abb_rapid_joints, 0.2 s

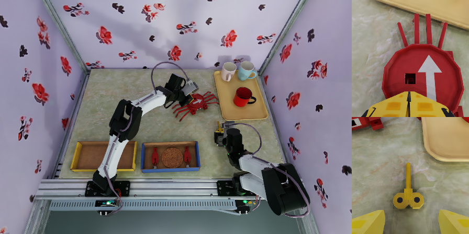R joints 14 63 6 22 9 6, 273 -260 34, 81 5 -58, 6 -100 0, 51. L joints -35 134 107 -17 21 19, 467 -95 79, 34 -67 -66, -89 -45 0, 0. Camera -174 2 949, 51 -1 -86, -1 -100 1
T_ROB_R: MoveAbsJ [14.3,63.4,5.7,21.9,9.0,6.3], vmax, fine, tool0;
T_ROB_R: g_MoveTo 51.4;
T_ROB_L: MoveAbsJ [-35.0,134.0,106.5,-17.1,20.8,19.3], vmax, fine, tool0;
T_ROB_L: g_MoveTo 0.0;

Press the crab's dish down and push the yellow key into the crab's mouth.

T_ROB_R: MoveAbsJ [14.2,73.9,6.2,31.6,8.8,6.2], vmax, fine, tool0;
T_ROB_R: g_MoveTo 52.5;
T_ROB_L: MoveAbsJ [-35.0,135.1,104.9,-14.6,20.7,19.4], vmax, fine, tool0;
